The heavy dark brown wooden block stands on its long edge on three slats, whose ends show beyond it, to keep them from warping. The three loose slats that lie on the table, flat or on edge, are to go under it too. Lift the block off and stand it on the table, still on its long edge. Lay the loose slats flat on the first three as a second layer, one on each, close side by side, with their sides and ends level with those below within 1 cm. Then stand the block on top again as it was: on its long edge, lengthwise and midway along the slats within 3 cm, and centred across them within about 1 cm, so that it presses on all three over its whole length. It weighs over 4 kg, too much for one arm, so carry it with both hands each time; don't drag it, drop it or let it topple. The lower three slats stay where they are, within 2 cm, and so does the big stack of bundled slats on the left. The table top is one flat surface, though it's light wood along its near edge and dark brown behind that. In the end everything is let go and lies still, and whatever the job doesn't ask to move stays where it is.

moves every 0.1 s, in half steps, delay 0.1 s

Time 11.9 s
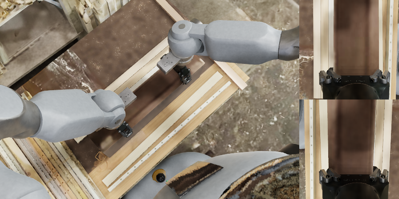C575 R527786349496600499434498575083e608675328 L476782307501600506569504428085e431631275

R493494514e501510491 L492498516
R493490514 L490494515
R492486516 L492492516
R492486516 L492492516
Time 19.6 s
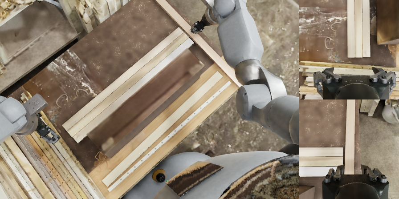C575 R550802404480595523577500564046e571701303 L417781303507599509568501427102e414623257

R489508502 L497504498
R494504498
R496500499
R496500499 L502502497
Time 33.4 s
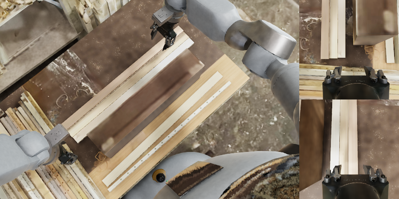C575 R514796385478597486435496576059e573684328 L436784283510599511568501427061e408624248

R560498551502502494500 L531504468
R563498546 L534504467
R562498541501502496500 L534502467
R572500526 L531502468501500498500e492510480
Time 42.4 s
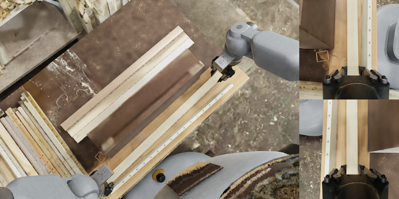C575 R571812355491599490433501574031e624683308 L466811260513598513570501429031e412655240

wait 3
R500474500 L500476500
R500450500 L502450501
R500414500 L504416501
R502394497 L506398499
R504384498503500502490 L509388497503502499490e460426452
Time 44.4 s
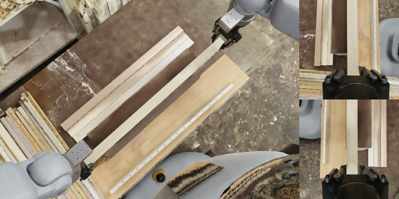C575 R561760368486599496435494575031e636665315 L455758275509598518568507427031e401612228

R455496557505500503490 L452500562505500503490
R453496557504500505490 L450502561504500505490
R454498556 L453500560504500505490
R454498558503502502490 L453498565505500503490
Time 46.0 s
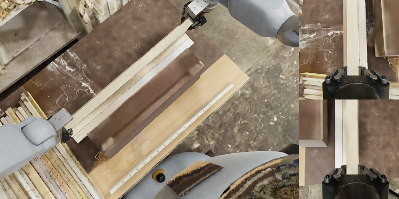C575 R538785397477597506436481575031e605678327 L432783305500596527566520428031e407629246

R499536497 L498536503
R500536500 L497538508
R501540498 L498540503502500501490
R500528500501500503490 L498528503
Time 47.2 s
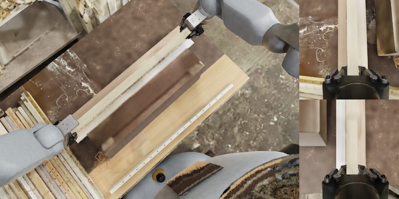C575 R539801397476597506437480575031e597683326 L432799304500596527566521428031e412643249

L498502503
L498500503
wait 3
R497512501 L498514503
R497524501 L498526503
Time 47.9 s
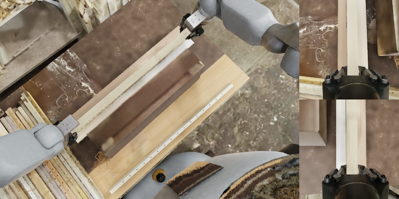C575 R539802397476597506437479575031e596683326 L431800305500596528566521428031e412645249

R501522498 L499522502
R501518498 L502518501
R502518501 L501518503
R501518498 L502518501
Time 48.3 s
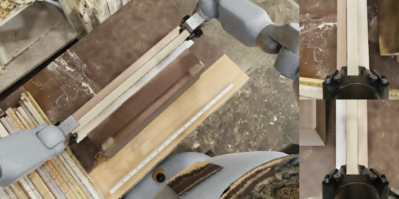C575 R538806397476597506437479575031e592684326 L431804305499596528566521428031e413648249

R501510498 L502508501
L502502501
R500500500501500498514 L503500499501500498514
R500500500501500498514 L503500499501500498514
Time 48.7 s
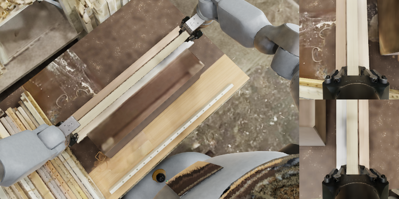C575 R538808397476597506437479575031e590684327 L431806305499596528566521428031e414650250

R500500500500500500512 L500500500500500500512
R503500499498500499505
hold
hold
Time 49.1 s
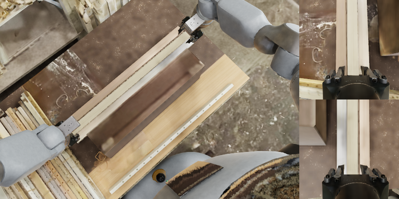C575 R539808397477597506437480575043e590684327 L431806305500596528566521428043e414650250

hold
R495500504 L498500503
R492500509 L493500507
R493498507 L494500506
R497498508 L494500506
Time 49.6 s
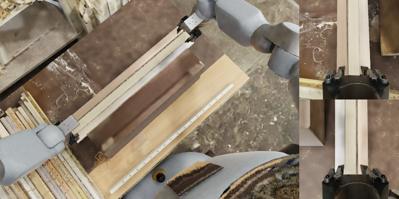C575 R537808398477597506437480575044e588684327 L430806306500596528566521428043e414650250

R498500506 L498500506
R496500507 L496498507
R494500506 L496498507
R497500505 L498498506
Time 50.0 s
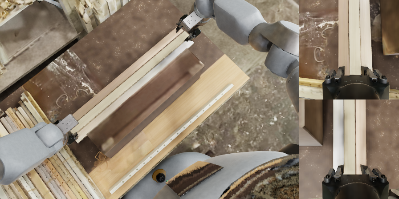C575 R537808399477597506437480575044e587684328 L429806306500596528566521428043e414650250

L499498504
L499498504
L501498503
L501498503
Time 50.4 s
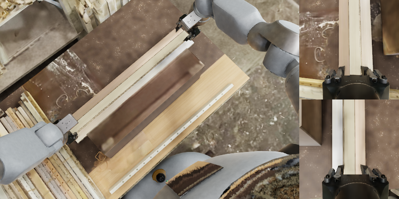C575 R536808399477597506437480575044e587683328 L429806307500596528566521428043e414649250

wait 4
R501476498 L503478499
R503452495 L504454498
R517442482500500500516 L514446478498500499517
R528448465497500498516 L530454455495502497517
R537468450493498496511 L541474438492502494512
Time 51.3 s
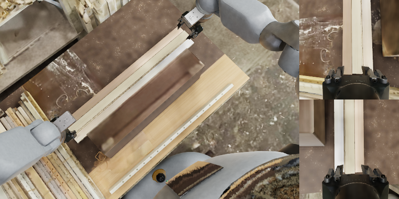C575 R539799397478597505437482575052e596682327 L430797306500596528567521429053e411643248

R539484449493498496500 L543490438493502493500e482492469
R544494445492500494500 L543498435491502492500e484502466
R545494443493500493500 L543498435490500493500
R544494445493500493500 L545498439492502494500
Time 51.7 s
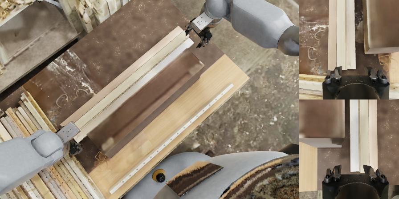C575 R547796387482598500436488576059e608681323 L437794294504597523567514427060e407640242

R542498444492500494500 L543500438493502493500
R545500446493500496500 L539502437493500493500
R546502444493500496500 L541504438492500494500
R545506443 L543508438493502496500
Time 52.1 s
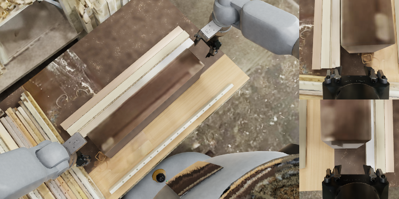C575 R556796376486599495436494577059e617679320 L446794284509598519567508426060e406640239

R543508442497500498500 L545510436495502497500e494522470
R546510442 L543514435e493528467
R542510444499500497500 L547514440497500498500
R543512442498500496500 L547514443495500497500
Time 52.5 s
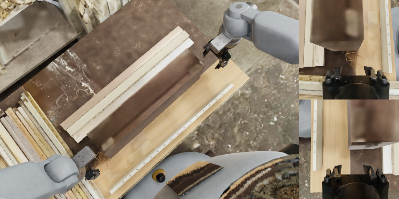C575 R565798365488599494436497577059e625677315 L454796273510598516567505426060e405643234

R539512444 L545516443
R528506465 L528512461
R524504470 L524510463
R520504470498502499500 L522508467498502499500
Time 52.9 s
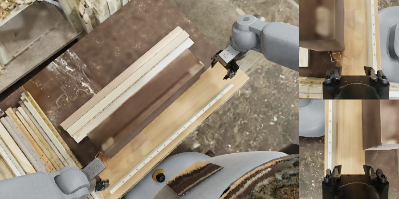C575 R571800356489599493436498577059e631674311 L461798265512598515567503426060e405647233

R528508465 L526510460
R518504476 L519508472
R516502479 L515506477
R512502482 L514504478
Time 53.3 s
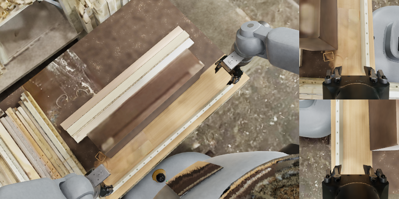C575 R575801351490599492436499577059e634672309 L464799260512598514567503426060e406649232

R513502484 L512504479497500498500
R512502486 L512506479
R510502488 L509506482
R510500488498500499500 L509506482
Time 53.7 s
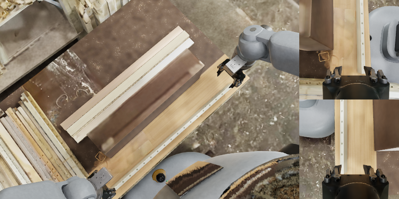C575 R577802348490599492436499577059e636671308 L466800258513598514567501426060e406650232

R510500488 L509504482
R507500493 L509502487
R503500495 L507502490
L502502494
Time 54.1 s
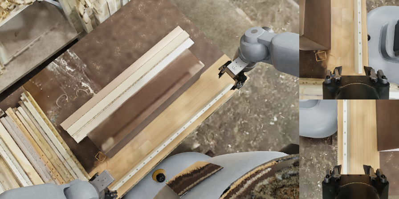C575 R578802347490599491436500577059e637671308 L468801256513598514567501426060e406651231

L502502494
L502502494
L502500494
L502500494
L501500496
hold
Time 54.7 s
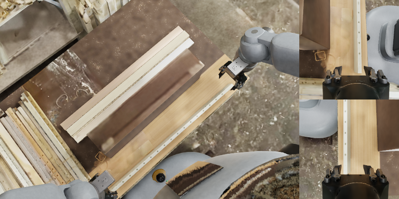C575 R578802346490599491436500577059e637671308 L468801255513598513567501426060e407652231

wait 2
R500516500 L501518498
R503532499 L500534500
R501536498 L495534504
R498528503 L491526511
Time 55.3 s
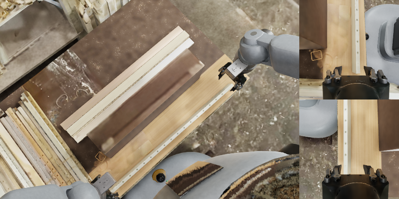C575 R579806346490599491436500577059e636672307 L469805254514598513567500426060e408654232

R493512510 L490510512
R490500512 L489498517
R488494514 L488492518
R487494513 L485492519
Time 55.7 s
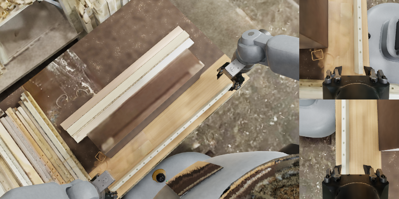C575 R577808348490599491437500577059e634675308 L467806255514598513567500426060e408655233

R491492511 L487492516
R492492509 L488490514
R499494502 L498492503
R502494497 L505494496
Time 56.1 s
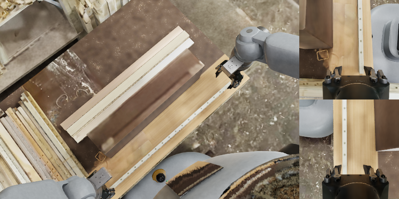C575 R576806349490599491436501577059e633675309 L465805258513598513567501426060e408653233

R508496491 L509496489
R509496489 L508496488
R509496489 L510498488
R506498494 L507498493
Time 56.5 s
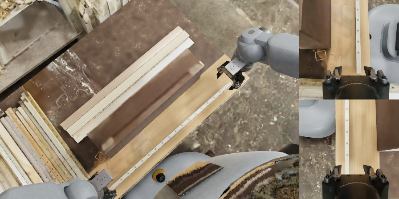C575 R577806347490599491436500577059e634673308 L467804256513598513567501426060e407653232

L503498495e498504489
hold
hold
hold
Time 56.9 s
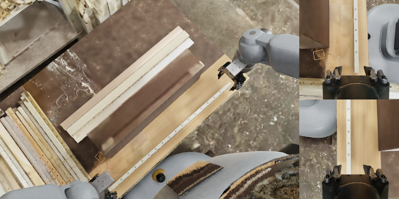C575 R578805347490599491436500577059e635673308 L467804255513598513567501426060e407654231

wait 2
R494510506 L494512508
R491522511 L490524512
R487518513 L483518518
R488508514 L482506517
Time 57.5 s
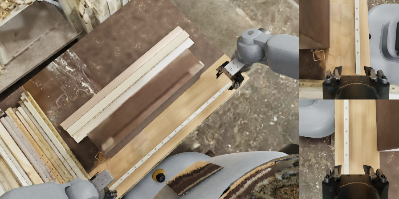C575 R577807348490599491436500577059e633675308 L467806256514598513567500426060e408655232

R487498516 L485498519
R487498516 L484496521
R485500516 L483498522
R483500518 L480500523
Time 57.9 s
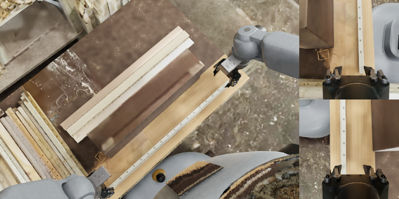C575 R574807351490599491437500577059e631676309 L464806259514598512567500426060e408654232

R483500518 L479500525
R485502519 L479500525
R498500503 L494496508
R509496489 L506494494
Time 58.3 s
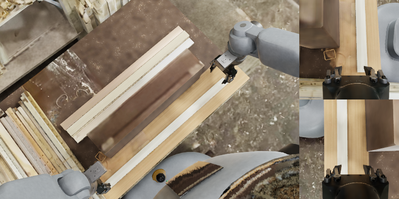C575 R571807354490599492437500577059e628678311 L461806262513598513567501426060e408653233

R515494484 L514494486e497504483
R513496487 L513496484e497506483
R510496488 L510496488
R510496488 L511496491
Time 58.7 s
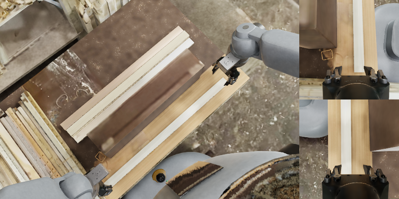C575 R573806352490599491436500577059e630676310 L463805260513598513567501426060e407653231

R511496491 L509496489
R511496491 L510496488
R508498491 L507498490
R504498493 L504500493
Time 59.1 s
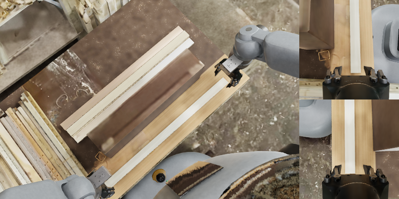C575 R575806350490599491436500577059e633675309 L465804258514598513567501426060e407653230

L501500496
hold
hold
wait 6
R501512498500500500491 L504512498500500500490
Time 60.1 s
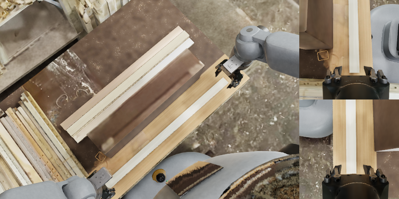C575 R576805349490599491436500577059e633674309 L466804258513598513567501426060e407654230

R501520496500498500491 L507520497500500500490
R502522494498498499493 L506520502500498500493
R499520494 L501516506
R500516500 L501514506
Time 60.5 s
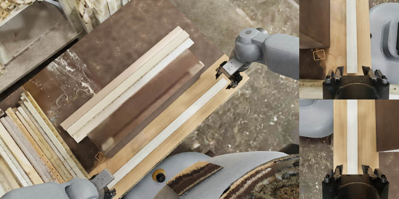C575 R576808348490599491436501577051e632676308 L467807256513598512567500426051e408656231

R500514500 L502512504
R500516500 L500512507
R497516501 L500514507
R498514499 L498512506
